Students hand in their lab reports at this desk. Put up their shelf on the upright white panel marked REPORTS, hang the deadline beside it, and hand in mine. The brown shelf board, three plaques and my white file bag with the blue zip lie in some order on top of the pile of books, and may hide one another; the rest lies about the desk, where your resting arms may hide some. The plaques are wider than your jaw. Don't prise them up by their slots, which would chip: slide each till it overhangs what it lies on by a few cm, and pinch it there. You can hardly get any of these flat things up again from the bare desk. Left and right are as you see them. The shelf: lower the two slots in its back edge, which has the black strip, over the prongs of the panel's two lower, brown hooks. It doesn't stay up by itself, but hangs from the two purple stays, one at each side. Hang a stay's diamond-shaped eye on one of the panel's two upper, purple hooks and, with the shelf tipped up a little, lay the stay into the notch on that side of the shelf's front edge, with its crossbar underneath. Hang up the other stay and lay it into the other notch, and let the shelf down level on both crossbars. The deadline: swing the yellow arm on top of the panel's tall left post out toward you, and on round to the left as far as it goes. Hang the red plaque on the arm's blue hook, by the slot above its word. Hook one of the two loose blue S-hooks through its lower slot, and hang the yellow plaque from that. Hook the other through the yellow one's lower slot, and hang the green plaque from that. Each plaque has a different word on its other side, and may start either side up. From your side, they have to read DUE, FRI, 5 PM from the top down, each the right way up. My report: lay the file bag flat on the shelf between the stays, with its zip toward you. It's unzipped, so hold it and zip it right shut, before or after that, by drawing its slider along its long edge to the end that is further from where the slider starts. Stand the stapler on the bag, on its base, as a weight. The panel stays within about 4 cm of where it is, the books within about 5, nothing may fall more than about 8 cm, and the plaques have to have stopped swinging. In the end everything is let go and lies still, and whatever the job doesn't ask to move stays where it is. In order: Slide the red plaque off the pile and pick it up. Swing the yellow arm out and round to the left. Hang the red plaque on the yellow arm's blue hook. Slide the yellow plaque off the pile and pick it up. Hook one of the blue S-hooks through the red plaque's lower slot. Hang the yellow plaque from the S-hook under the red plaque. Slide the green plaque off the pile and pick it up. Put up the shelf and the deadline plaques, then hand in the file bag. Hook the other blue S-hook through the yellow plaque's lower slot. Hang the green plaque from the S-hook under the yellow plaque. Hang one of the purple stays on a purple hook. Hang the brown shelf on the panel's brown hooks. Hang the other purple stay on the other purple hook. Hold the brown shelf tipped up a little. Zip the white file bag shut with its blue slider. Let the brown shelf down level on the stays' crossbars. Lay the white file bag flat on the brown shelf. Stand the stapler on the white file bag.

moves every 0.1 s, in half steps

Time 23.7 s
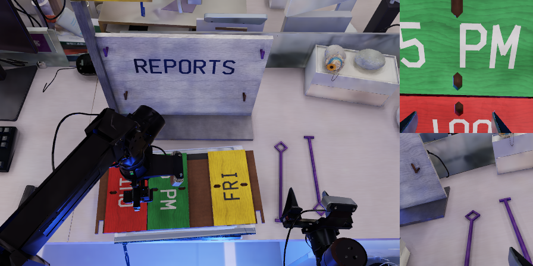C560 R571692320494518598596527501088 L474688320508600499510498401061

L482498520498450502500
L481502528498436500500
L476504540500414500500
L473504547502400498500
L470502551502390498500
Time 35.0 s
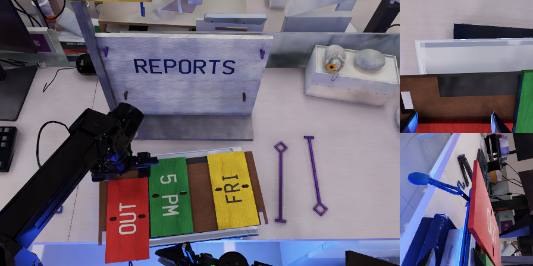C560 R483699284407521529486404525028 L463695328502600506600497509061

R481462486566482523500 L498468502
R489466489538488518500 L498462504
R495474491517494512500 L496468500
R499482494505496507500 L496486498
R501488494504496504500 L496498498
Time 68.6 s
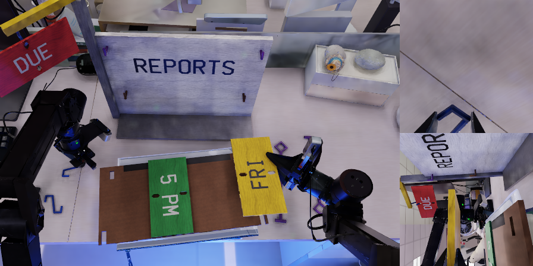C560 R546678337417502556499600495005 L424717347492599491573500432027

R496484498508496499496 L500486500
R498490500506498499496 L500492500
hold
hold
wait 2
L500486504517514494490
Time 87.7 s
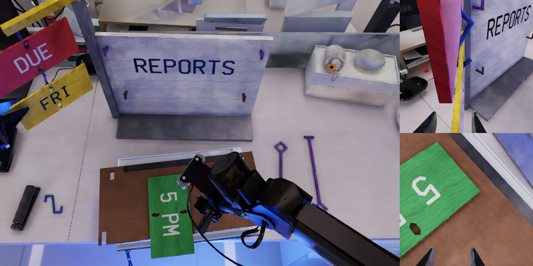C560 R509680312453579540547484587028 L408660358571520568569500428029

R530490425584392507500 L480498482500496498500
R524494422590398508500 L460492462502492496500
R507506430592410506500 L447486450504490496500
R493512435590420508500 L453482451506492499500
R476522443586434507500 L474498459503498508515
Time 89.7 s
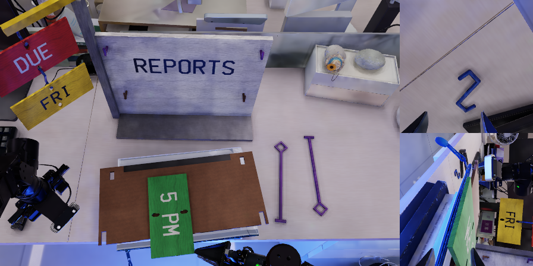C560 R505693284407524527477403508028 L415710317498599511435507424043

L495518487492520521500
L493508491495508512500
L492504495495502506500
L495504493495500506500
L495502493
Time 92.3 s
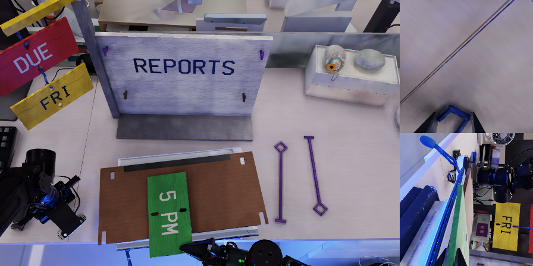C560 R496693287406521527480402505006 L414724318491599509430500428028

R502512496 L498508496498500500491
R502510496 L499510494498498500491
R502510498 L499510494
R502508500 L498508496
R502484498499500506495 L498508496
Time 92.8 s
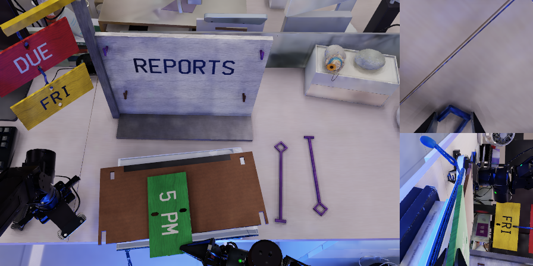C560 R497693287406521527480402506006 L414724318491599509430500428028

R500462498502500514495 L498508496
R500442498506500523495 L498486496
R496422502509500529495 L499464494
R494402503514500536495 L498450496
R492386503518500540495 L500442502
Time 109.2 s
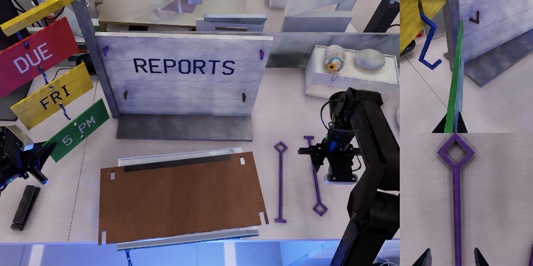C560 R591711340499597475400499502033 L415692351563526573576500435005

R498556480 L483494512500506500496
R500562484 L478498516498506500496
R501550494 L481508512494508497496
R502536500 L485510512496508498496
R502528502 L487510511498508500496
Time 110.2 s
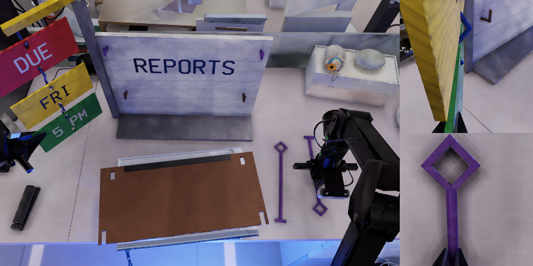C560 R590724336499597475400499502007 L407693358568527568571500429005

R500502502500500500493 L500508500
R500502502500500500493 L502506498
R500502500500500500493 L500506498
R500482500 L500506498
R500462500 L502506500
R500448498 L502504500
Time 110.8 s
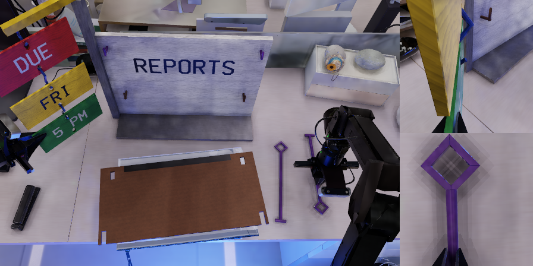C560 R590720336499597475400499502007 L407693358568527568570500429005

R500444496
R500464496
R500482496
R500494496
R500494498
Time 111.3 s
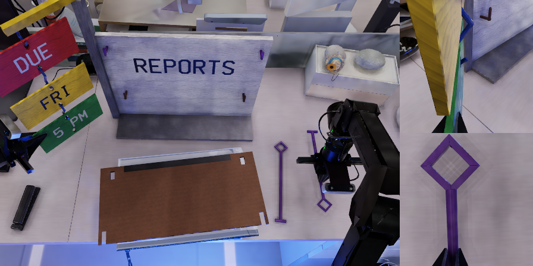C560 R590715336499597474400499502007 L407693358569527568570500429005

R500494498
R500494498
R500496500
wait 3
R489484507506478501493 L500508500
R478468516510458501493 L500514500
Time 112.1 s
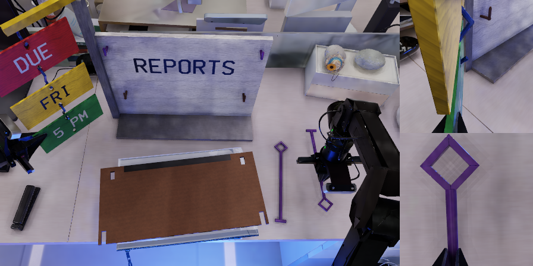C560 R589713336500597476400499496007 L407694358569527568570499429005

R463446526518426502493 L500512500
R454434533524406503493 L500506500
R448420537526388499493 L500502500500502500526
R445414540527378495493 L500502500500502500526
R443408540525374489493 L500502498500500500519
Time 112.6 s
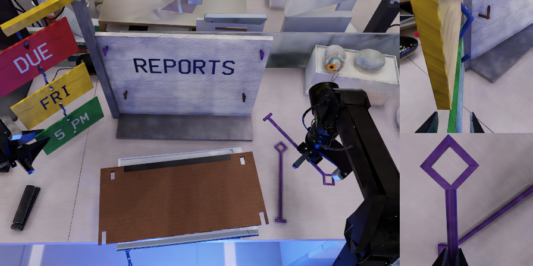C560 R577695344509600500432506427007 L408695358570526567569500428028

R444404538524374484493 L498504500
R444400538523374476493 L478496480500494500500
R444398536523374470493 L456488461502490498500
R442396536524376464493 L445480450504488496500
R442396538526378461493 L453478451506492499500
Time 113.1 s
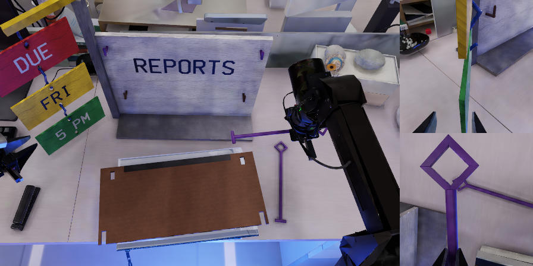C560 R562671351512594531524527407007 L400693351565524572574499433029

R441402542527382455493 L481484454512498505495
R443408548527386451493 L503492456515504510495
R446424555527400453493 L536498449526512523500
R451444559525412454493 L554500441534518536500
R453460561525422454493 L580502424549526549500
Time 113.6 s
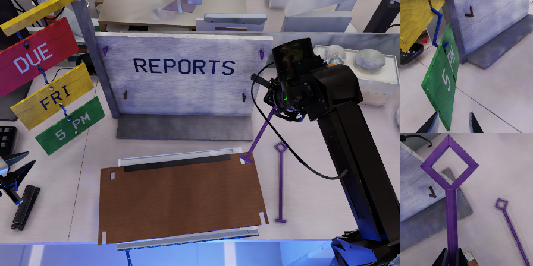C560 R550653360506583555590520460007 L405692339567522571568522430025

R453464565529426455493 L596506412560532559500
R459470560526440465493 L603508402566534561500
R468474551521452472493 L603506402570534562500
R480484534514472483493 L603508400570532560500
R486490521509488493493 L603508402572532560500
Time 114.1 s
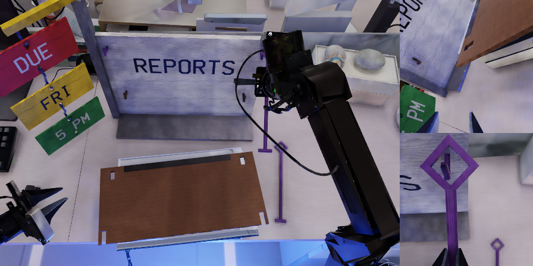C560 R544649368501575566600501497007 L429694315574520564526579445025

R490492515508496499493 L598506406571530556500
R493494513506498501493 L594506409569530554500
R495494513506498501493 L572506429554522542500
R495492512506500501493 L554508449541516532500
R495494510 L525508476520506518500
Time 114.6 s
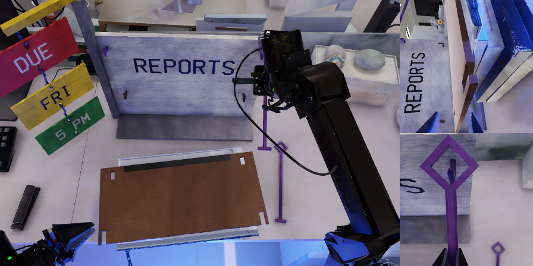C560 R543649369500574567600501499007 L448694297580518557489598485025

R497498506 L507508493507500509500
R500498504 L498506502
L498508502
L498506502
L498506502
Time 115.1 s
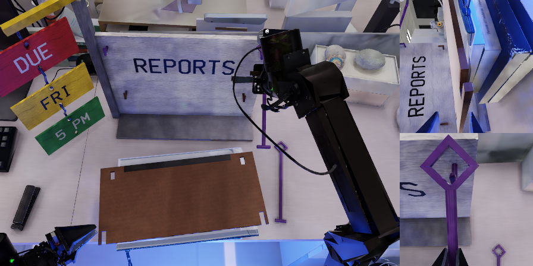C560 R542648370501573568600500499007 L448695297580519557487598487025

L500506502
L500504500
hold
hold
hold
L511502509500500498500
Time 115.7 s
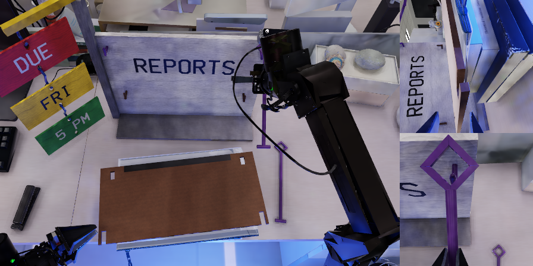C560 R542648370501573568600500499007 L448695297580519557486598486025

L524504519500500496500
L527500527
L527496529506498497500
L525496529506498497500
L525494529506496497500
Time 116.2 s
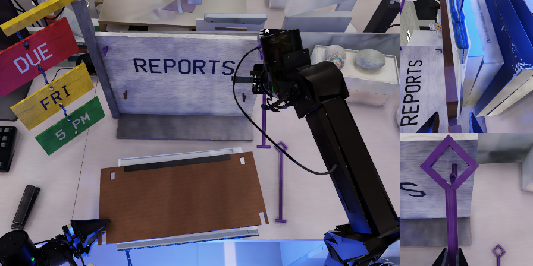C560 R542648370501573568600500499007 L455698301581517556489598486025

L514492520506496497500
L503492510506496499500
L500494504504498500475
L500496502502500500475
L500498502502500500488
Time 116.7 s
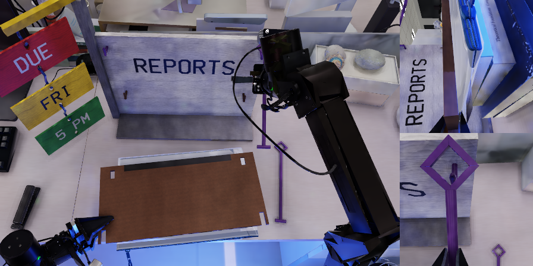C560 R542648370501573568600500499007 L457696303580515558490599489008

L500502502498500500493
L498502500498500500493
L498502500498498500493
hold
hold
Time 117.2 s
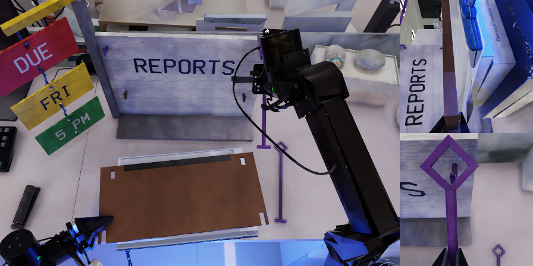C560 R542648370501573568600500499007 L457696303580515558490599488008

L500482502503500494493
L500462502507500491493
L499440506514500485493
L501428508516500484494
L501420512518502484494
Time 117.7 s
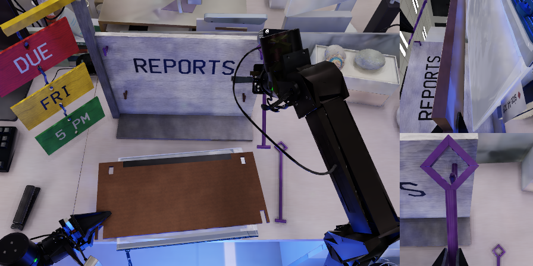C560 R542648370501573568600500499007 L457688304580506559499600491006

L500418516518502484495
L501436510517502490495
L504462502513502495495
L502480498508502499495
L502482500510502501495
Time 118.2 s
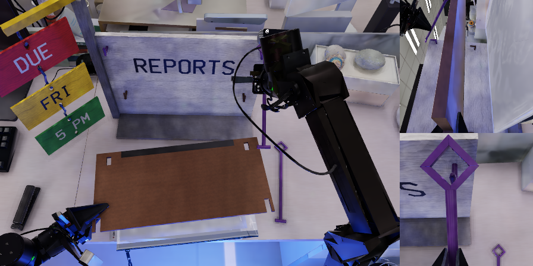C560 R542648370501573568600500499007 L457682306581499559505600494006

L500482500510502501495
L500482500510502501495
L500484500508502501495
L500490500
L500496500
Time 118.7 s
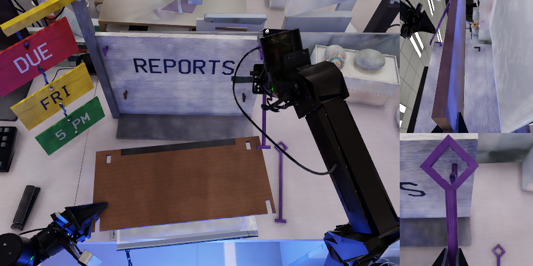C560 R542648370501573568600500499007 L457680306581497558505600498006

hold
hold
hold
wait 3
L499498528500502502495
L498496554502504502495
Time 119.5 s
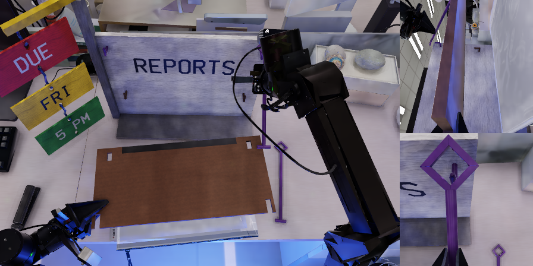C560 R542648370501573568600500499007 L457679309582498557505600497006

L497494588504506502495
L499490604506508505495
L500488615506510505495
L500492615503510506495
L501498605502510504495
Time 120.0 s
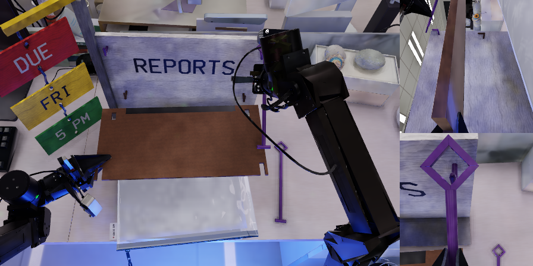C560 R542648370501573568600500499007 L455677336585498552502600500006

L502500595502510504495
L504506577500508504495
L503510563
L504514553
L505514551
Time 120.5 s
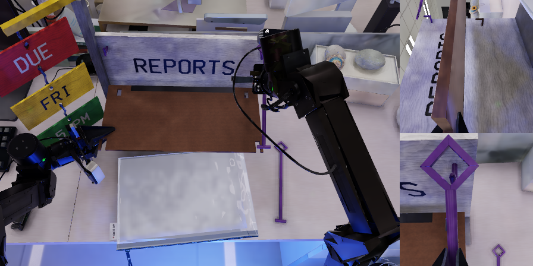C560 R542648370501573568600500499007 L455679354587500549500600500006

L505508531
L503504510
hold
hold
hold
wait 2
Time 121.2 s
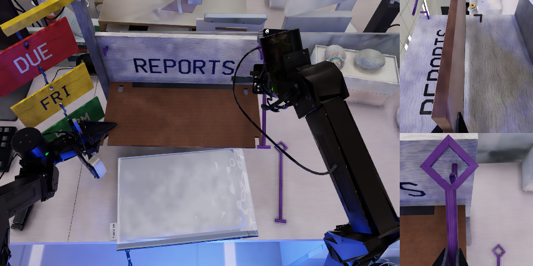C560 R542648370501573568600500499007 L456680357587500549500600500006

hold
hold
hold
L501508506
L503520512
L503528512
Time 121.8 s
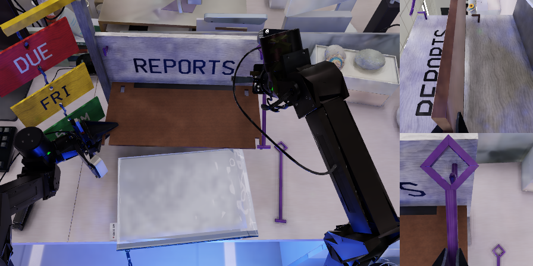C560 R542648370501573568600500499007 L456682358587500549500600499006

L501526508
L499522506
L497522506
L498516504498500500495
L500508504492500499495
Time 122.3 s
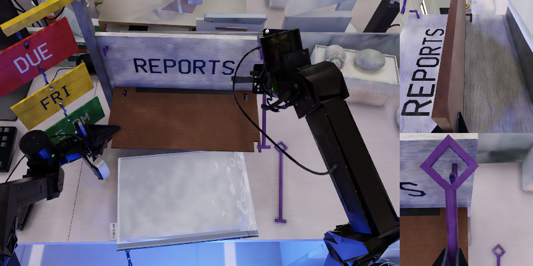C560 R542648370501573568600500499007 L456687359588501548500600498006

L500492504478500500495
L500482504466500500495
L500482502476500501495
L500496500490498501495
hold
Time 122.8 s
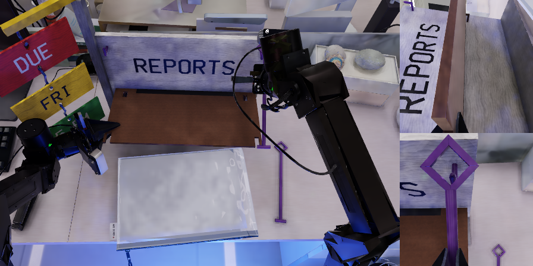C560 R542648370501573568600500499007 L456685360588508548500599483006

hold
hold
hold
hold
hold
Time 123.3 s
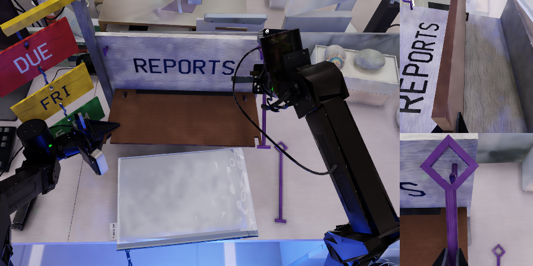C560 R542648370501573568600500499007 L456685360587508548500599483006

hold
R500512502
R499522506
R499524506502500502493
R499516506508500503493
R499512506510500503493
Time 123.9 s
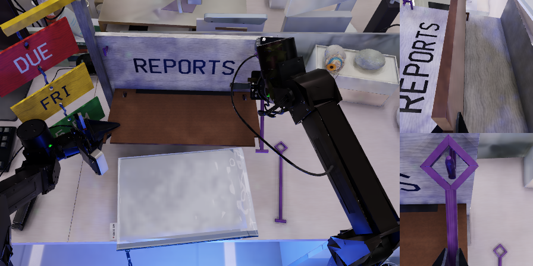C560 R542655371501574568600500499007 L456685360587508548500599483006

R499512508510500503493
R499512508512500501493
R499512506514500501493
R501510510524498503493
R501508512530498501493
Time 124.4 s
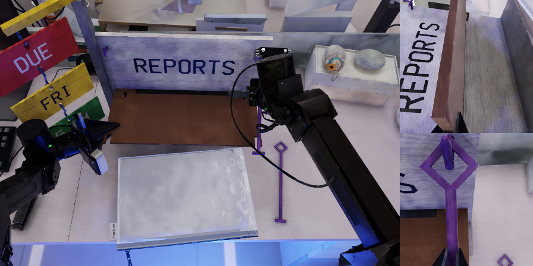C560 R542660372500566575600501499007 L456685359587508548500599483006

R501508512532498499493
R501510512534498500493
R501502508522498500493
R499496506510500501493
R500494502
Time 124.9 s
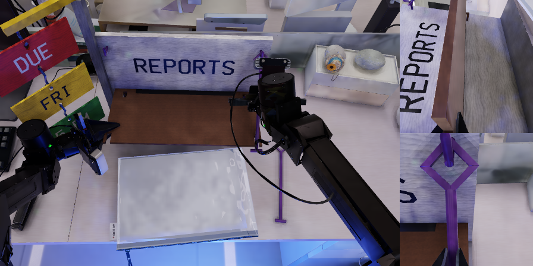C560 R543662373499554584600501500007 L456685359587508548500599483006

R500494502
R500494502
R500494502
R500496500
hold
hold
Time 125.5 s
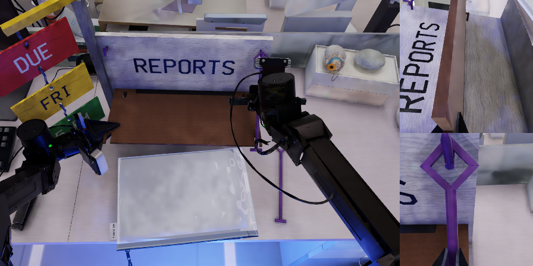C560 R542662373499553585600501500007 L456685359587508548500599483006

hold
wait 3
R500500500500500500523 L500510498508500499495
R500498500500500500523 L500520498516500500495
R500500500500500500518 L498524498518500500495
L498526500516500500495
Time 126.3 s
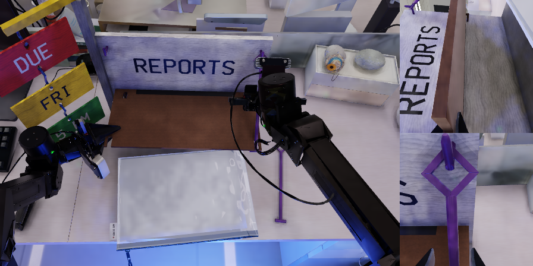C560 R542662373499553585600502500029 L456688359587504548500600492006

R500486478502498500500 L500522500518500500495
R501472456 L500522502516500500495
R503478450500498500505 L498514502510498499495
R507498454494500499505 L500508502
R514534459482502498500 L500512500502500500529
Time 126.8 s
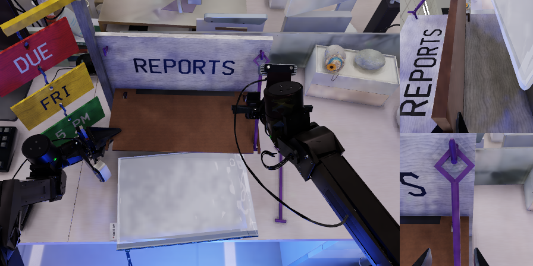C560 R543657365498552585600502502034 L456690358588499548500600502009

R521552458478504500500 L500518502500500500529
R530580447468506501500 L498524504498498500521
R535598437460506502500 L497528506494496499500
R540610428453506503500 L475524493492496503500
R542614422451508503500 L454522481487496507500
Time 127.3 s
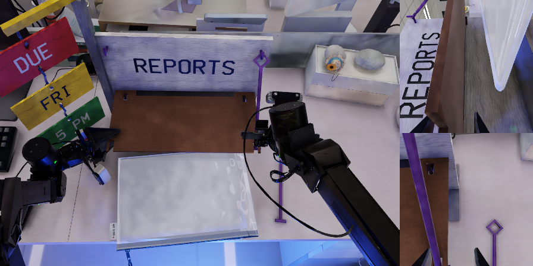C560 R551676351501573569600502497034 L455692357588500547499600502033

R543616418451508503500 L442518478487496509500
R541616418451508503500 L446514478487496509500
R541612420453506503500 L471518487489498507500
R538608422453506503500 L488518495492498503500
R531588433462506502500 L498516500494498501500
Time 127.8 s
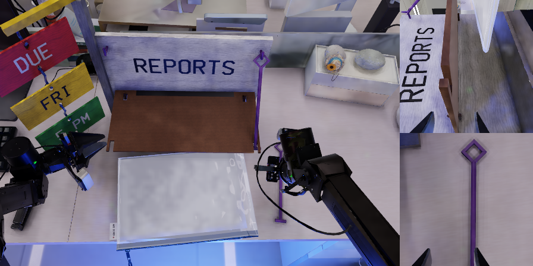C560 R561701334504592540599501489034 L446692353588506548495600498033

R524570446468504501500 L498512500
R516550460476502501500 L498512502
R514542465480502502500 L500512502
R507526477486500501500 L500510502
R502516484490500501500 L498508502
